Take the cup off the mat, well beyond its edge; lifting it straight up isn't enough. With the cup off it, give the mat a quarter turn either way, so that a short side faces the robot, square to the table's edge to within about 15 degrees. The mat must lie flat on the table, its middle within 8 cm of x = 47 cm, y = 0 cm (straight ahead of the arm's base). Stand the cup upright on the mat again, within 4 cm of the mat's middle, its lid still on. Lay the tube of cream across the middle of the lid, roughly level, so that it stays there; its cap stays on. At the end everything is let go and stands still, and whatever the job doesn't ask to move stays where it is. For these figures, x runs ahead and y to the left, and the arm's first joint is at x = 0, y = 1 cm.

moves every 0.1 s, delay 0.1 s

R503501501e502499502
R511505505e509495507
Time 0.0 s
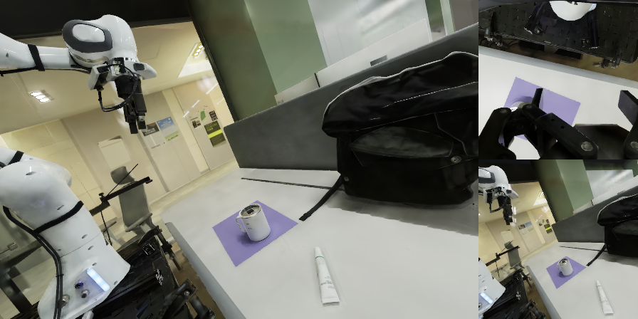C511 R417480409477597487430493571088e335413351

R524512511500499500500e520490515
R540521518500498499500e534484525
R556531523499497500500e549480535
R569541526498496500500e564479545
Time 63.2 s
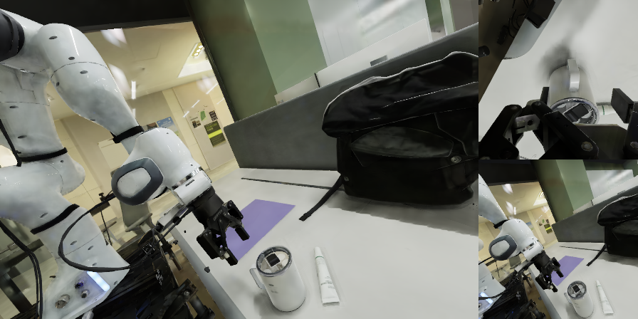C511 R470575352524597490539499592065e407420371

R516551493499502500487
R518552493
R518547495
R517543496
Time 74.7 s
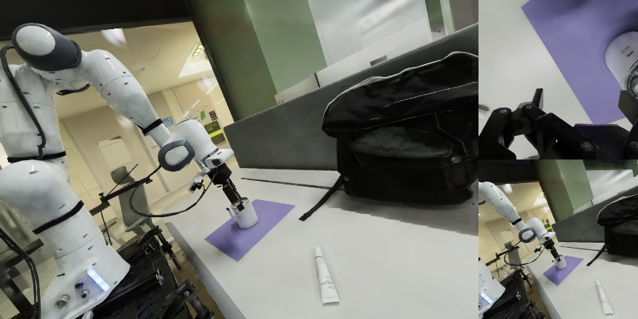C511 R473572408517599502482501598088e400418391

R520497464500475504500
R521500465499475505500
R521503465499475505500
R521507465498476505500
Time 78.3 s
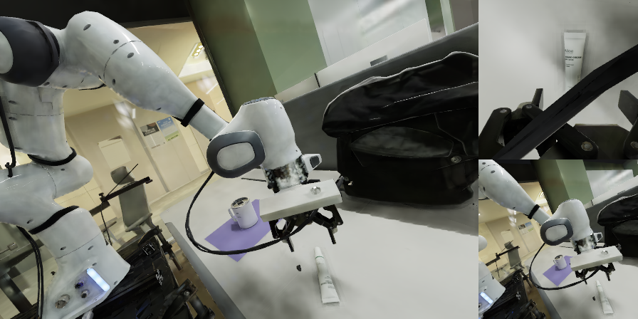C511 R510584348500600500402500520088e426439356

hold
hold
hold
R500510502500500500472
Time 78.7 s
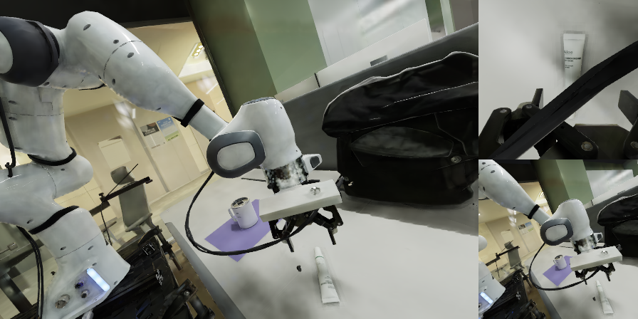C511 R509584348500600500402500521088e426439356

R501521503500499500472
R502532503500498500475
R504539504500498499485
R506540504500498498495
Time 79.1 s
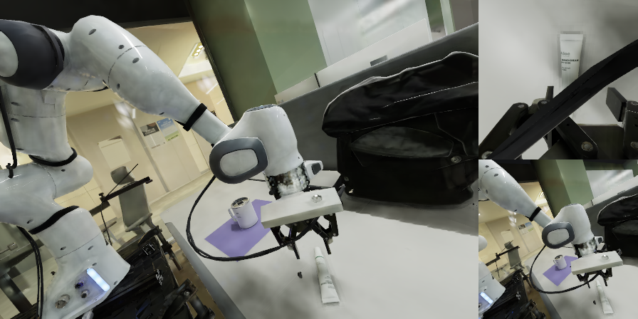C511 R508590348498600500402498521059e428442356

R508538503
R508532502
R508527501
R508517501
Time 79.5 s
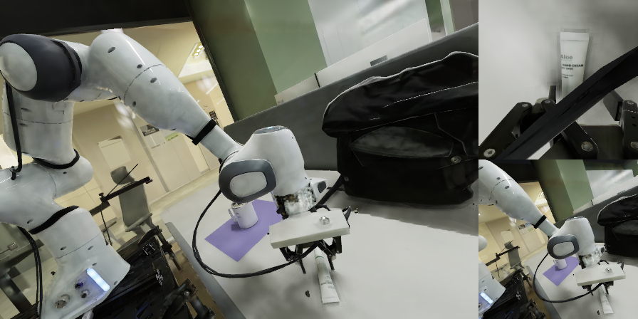C511 R508601349497600501402497520059e432449355

R508509500
R507503500
R507500500
R505500500499500498460
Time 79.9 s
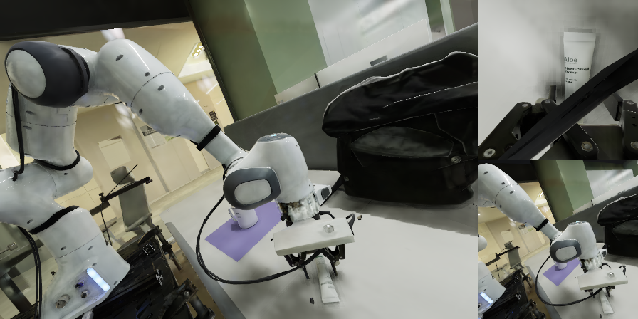C511 R509603349498600501402498520059e433452355

R504500501499500498460
R503501501499500498460
R502501501500500499460
R500501501500500499463
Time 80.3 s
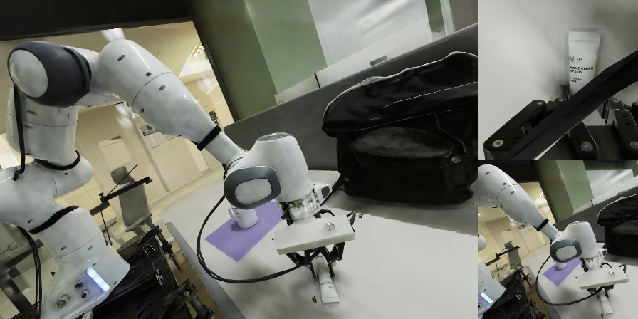C511 R510603349499600500402499519027e434452355

R499500500500500500472
R499500500500500500473
R499500500500500500474
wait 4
R499490500
R498479500
R498463500
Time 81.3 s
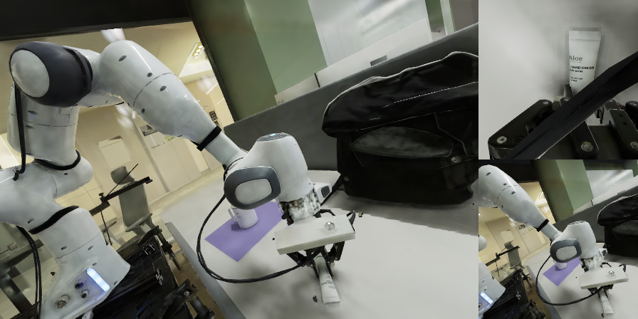C511 R511602349500600499402500519026e433450356

R498448501
R495438501
R491432503
R488448504502500503490
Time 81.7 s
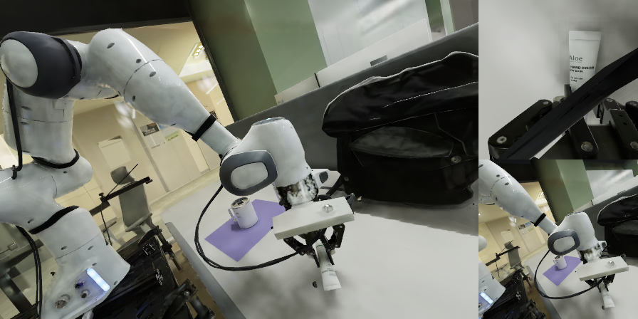C511 R513588348502600498402502520026e429444357

R487465505502500503490
R486481505502500503490
R487491505502500503490
R489493505502500503490
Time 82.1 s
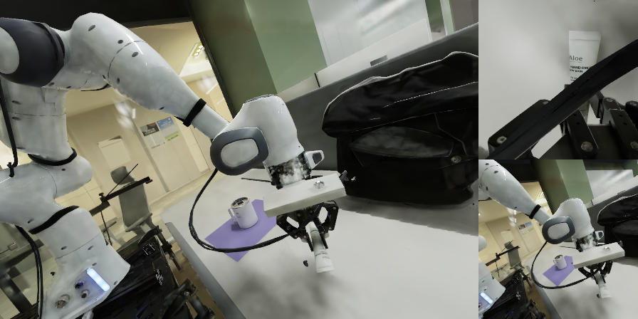C511 R512584348501600498402502520026e426439358

R491492504502500502490
R494491503
R496492502
R497494500
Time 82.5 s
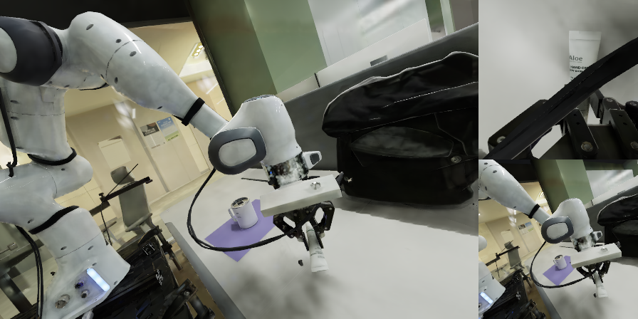C511 R510582349500600499402500520026e425438358

R499498500
hold
R500502500
R501502500
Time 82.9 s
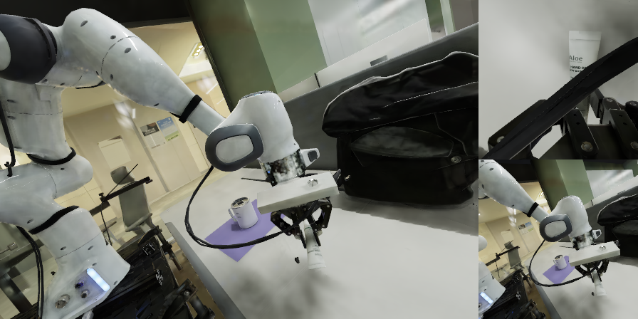C511 R510581349499600499402499520026e424437357

R502502500
R502502500
R502502500
R502502500
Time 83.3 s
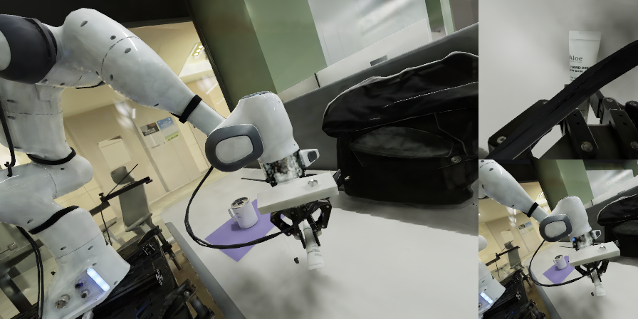C511 R509582349499600500402499520026e424437357

R502502500
R502502500
R502502500
R502502500
R502502500
R502502500
R502501499
R503501499
R503501499
R503500499
R497497510
R491494521
R484490532
R477487540
R472482542
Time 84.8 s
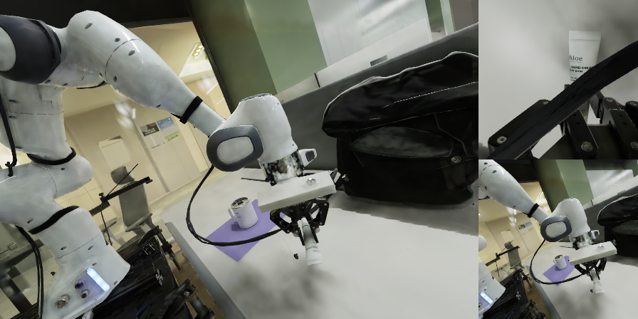C511 R509582356500600501402499518026e424436359

R469478542
R468477540
R467477539
R467477538499503500490
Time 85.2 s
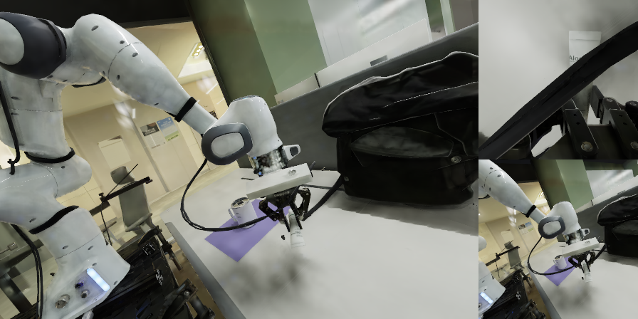C511 R504578369499600501401499517026e421432365

R467478538499503500490
R467478538499503500490
R467478537499503500490
R467479537499503500490
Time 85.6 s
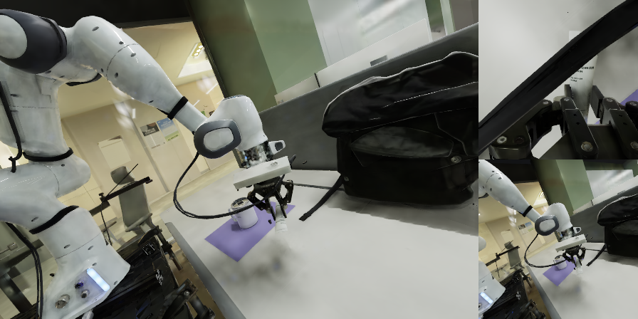C511 R497574381499600501401499517026e416427370

R468479537498503499490
R468479537498503499490
R468480537498503499490
R468481537498503499490
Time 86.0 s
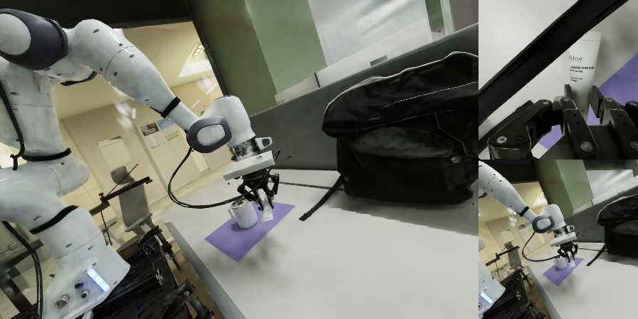C511 R491571393499600501401499517026e412423374

R468482536499503499490
R468484536499503499490
R468486535499503499490
R469489535499503499490
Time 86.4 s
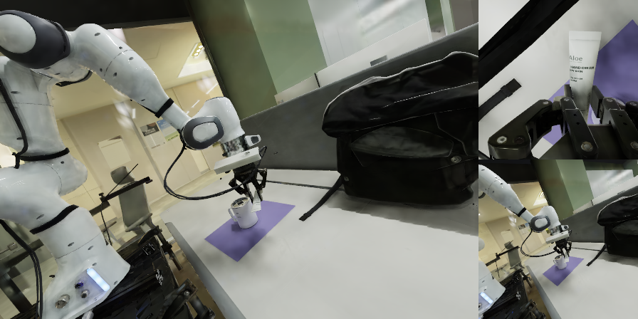C511 R485568406499600501401499517026e408421379

R469491536499503500490
R469493536498503500490
R470493536498504499490
R470494536498503499490
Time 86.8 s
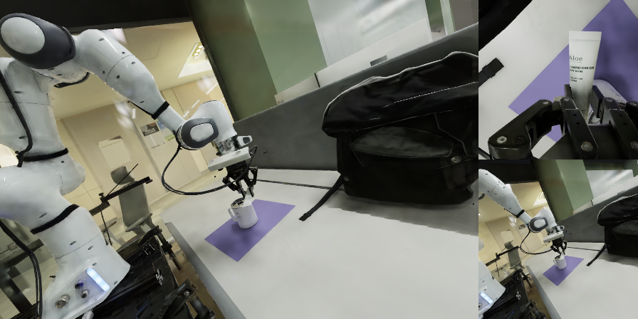C511 R478567418498600501401498517026e405420383

R471494535498503499490
R472495534498503499490
R473495531498503499490
R479495520498503498490
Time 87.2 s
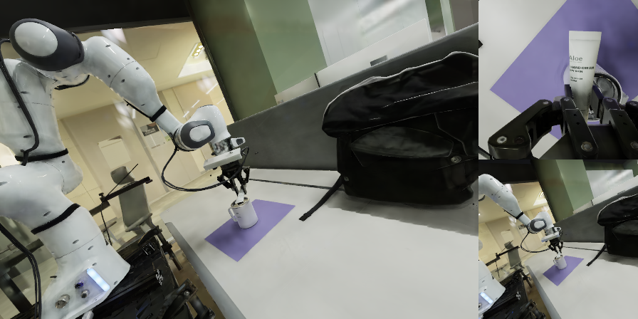C511 R472568431498600501402498518026e404419387

R482501515498502498490
R485506510498502498490
R487508506498502498490
R491512502498502499490
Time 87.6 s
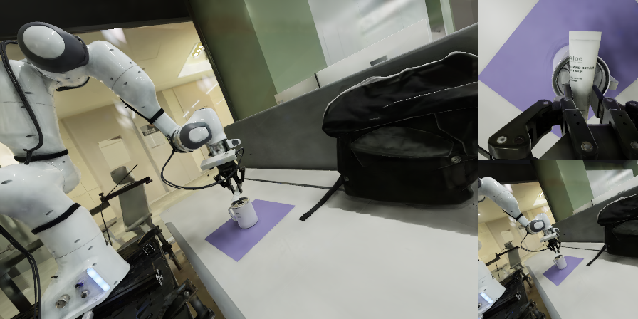C511 R468568437499600501402498518026e403420389

R494514499
R496515496498502499490
R498514496498502498490
R498510496498502498490
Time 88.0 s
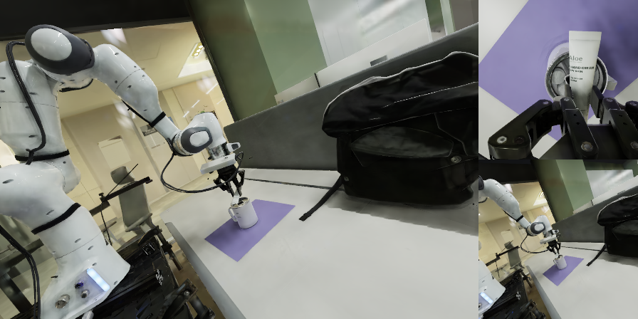C511 R467573437498600502402498518026e405421391

R498509496498502498490
R498508497498502499490
R499509497498501499490
R499507497497501499490
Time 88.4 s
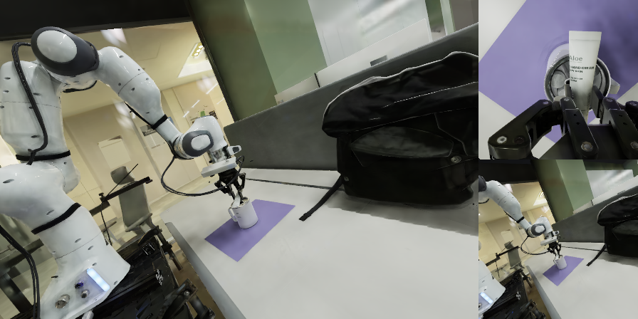C511 R466575437498600502402498518026e407423391

R500505497497501498490
R501503497498502498490
R501501498498502498490
R500500497498502498490
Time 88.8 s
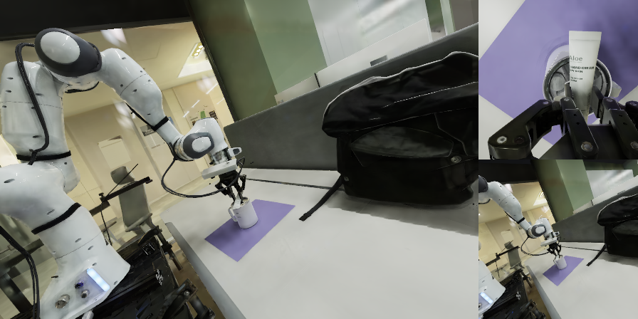C511 R466576437498600502402498518026e407423392

R500500497498502499490
R499500498
hold
hold
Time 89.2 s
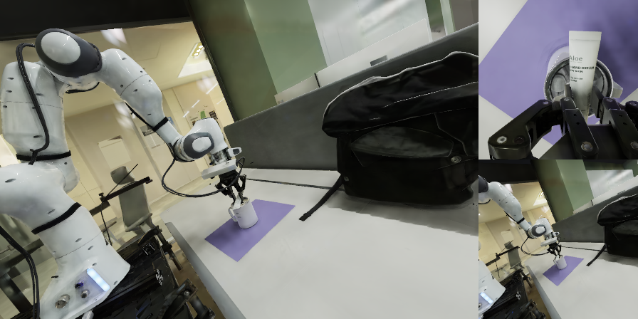C511 R466577437499600500402499520026e407423392

hold
hold
hold
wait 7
R499499499500499500528
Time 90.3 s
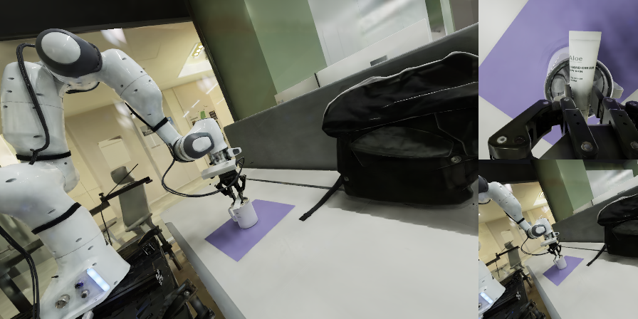C511 R466577437499600500402499520026e407423392

R500499499500499500528
R500498499500499500528
R500498499500499500520
R500485499500499500511
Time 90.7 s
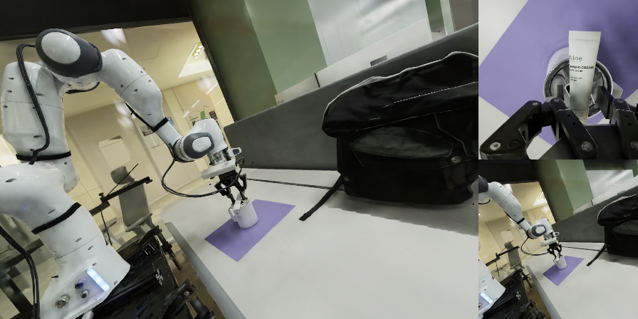C511 R466577437499600500402499520053e407423392

R500471499
R499454499500499500533
R498442499500500500533
R496436499500500501530
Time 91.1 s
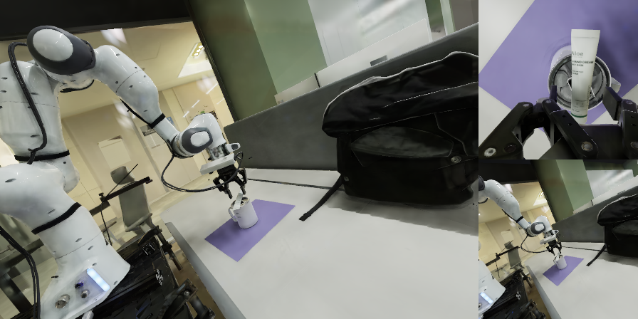C511 R468568437501600499402501520067e402419390

R494434498501499501521
R493453498501499501512
R493472498
R493490498
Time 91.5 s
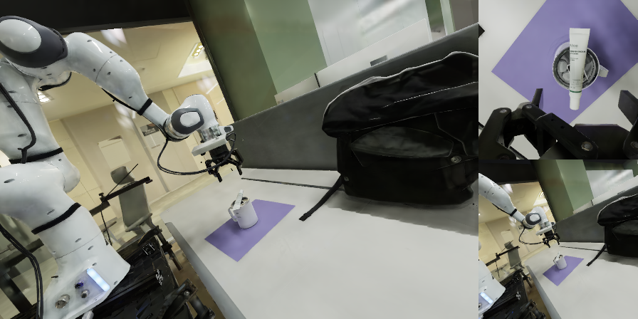C511 R468551437502600498402502520088e392413387

R494500499502499503500
R495502500502499503500
R497501501502500503500
hold
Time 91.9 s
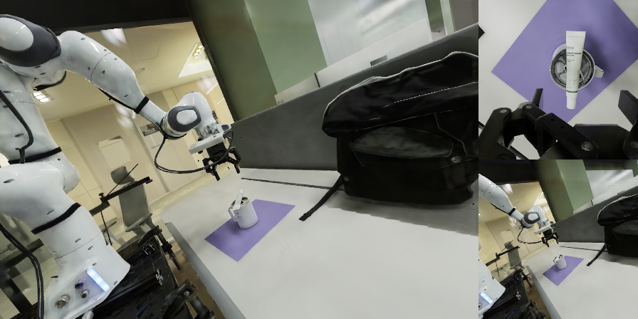C511 R466551436500600499402501520088e390412386

hold
hold
hold
hold
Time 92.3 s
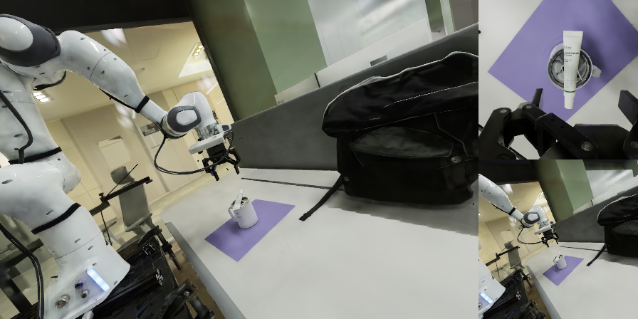C511 R466551436499600500402499520088e390412386

hold
R502500501
R502500501
hold
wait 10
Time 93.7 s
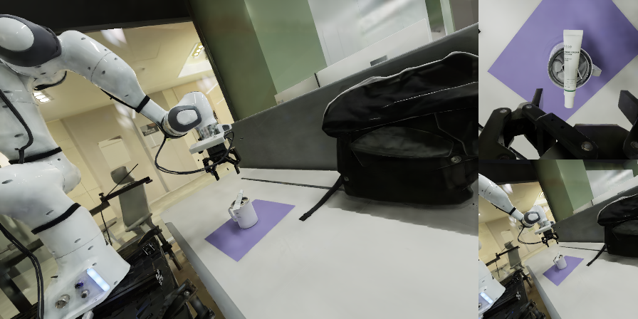C511 R466551437499600500402499520088e390413386

hold
hold
hold
hold
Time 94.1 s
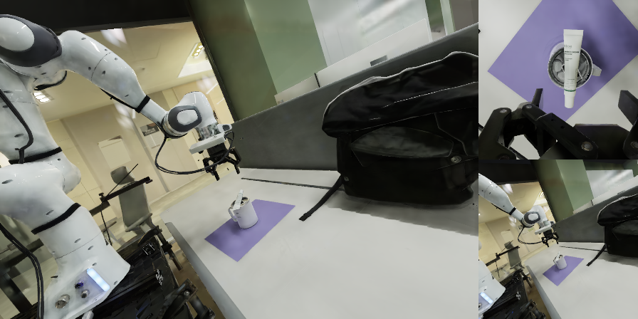C511 R466551437499600500402499520088e390413386

done
